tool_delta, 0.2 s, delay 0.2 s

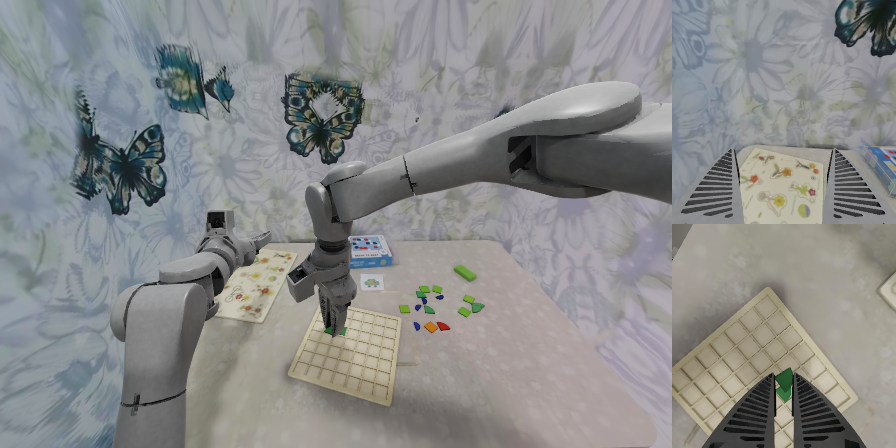R -12 539 432, -1 100 -1, -56 0 83, 22. L -242 389 601, -9 34 93, 99 0 10, 119. Base. Camera 581, 0 51 86, 100 1 0

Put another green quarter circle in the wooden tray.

R516504511501500495495 B500500500
